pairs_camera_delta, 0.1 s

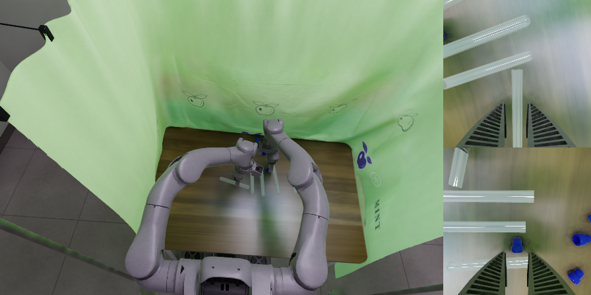R 259 103 1452, 12 58 81, 2 -81 58, 34. L 89 175 1409, -5 51 86, -34 80 -49, 34. Camera 1334, 0 -53 -85

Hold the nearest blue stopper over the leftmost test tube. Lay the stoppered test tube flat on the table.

R: position x=+1 y=+4 z=+5 rotation rx=-0.1 ry=-1.0 rz=+0.7 grip=+2 | L: position x=+0 y=+4 z=+5 rotation rx=+0.3 ry=-0.8 rz=+0.5 grip=+2
